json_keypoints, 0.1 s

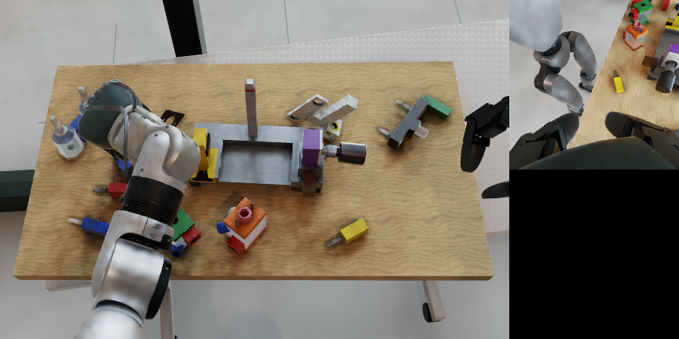R 277 -219 249, -33 59 -73, 92 36 -13, 27, tips -26 60 124, -24 93 121, -53 37 50. L 421 166 137, 36 -41 -84, 74 67 -1, 25, tips 18 65 118, 21 97 117, 49 35 46. Camera 1 3 803, 46 3 -89, 1 -100 -3
{"right": {"points": [317.1, -289.6, 337.5, 255.4, -227.1, 252.5, 298.8, -210.0, 246.5], "thumb": [-26.3, 60.0, 123.7], "index": [-23.9, 93.5, 120.7], "middle": [-52.5, 37.0, 50.2]}, "left": {"points": [377.9, 215.7, 237.9, 437.7, 181.3, 137.2, 404.4, 151.0, 137.8], "thumb": [18.0, 64.9, 118.4], "index": [20.7, 97.4, 116.5], "middle": [49.1, 34.7, 46.5]}}

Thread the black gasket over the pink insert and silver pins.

{"right": {"points": [317.2, -289.5, 337.4, 252.6, -228.0, 252.9, 301.7, -208.7, 246.1], "thumb": [-26.1, 60.8, 123.6], "index": [-23.7, 92.9, 120.5]}, "left": {"points": [383.8, 212.1, 220.6, 442.2, 175.7, 120.1, 411.6, 147.6, 121.1], "thumb": [18.1, 64.5, 118.6], "index": [20.7, 97.6, 116.6]}}
